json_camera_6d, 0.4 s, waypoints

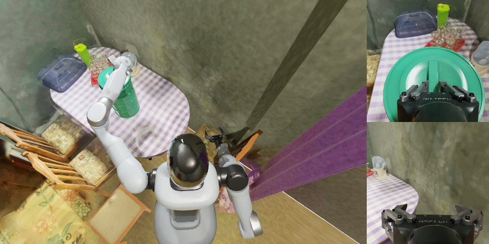R 204 44 1389, -21 -70 68, 98 -17 13, 102. L -491 -322 1374, -49 -1 87, 65 -66 36, 23. Camera 1470, 1 -47 -88
{"right": {"position": [0.204, 0.044, 1.389], "rotation": [-0.026, -0.694, -0.719, 0.977, -0.171, 0.130], "gripper": 0.102}, "left": {"position": [-0.491, -0.322, 1.374], "rotation": [-0.578, -0.747, -0.329, 0.654, -0.665, 0.360], "gripper": 0.023}}

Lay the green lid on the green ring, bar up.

{"right": {"position": [0.204, 0.044, 1.389], "rotation": [-0.026, -0.694, -0.719, 0.977, -0.171, 0.130], "gripper": 0.102}, "left": {"position": [-0.491, -0.319, 1.381], "rotation": [-0.577, -0.746, -0.331, 0.654, -0.665, 0.359], "gripper": 0.000}}
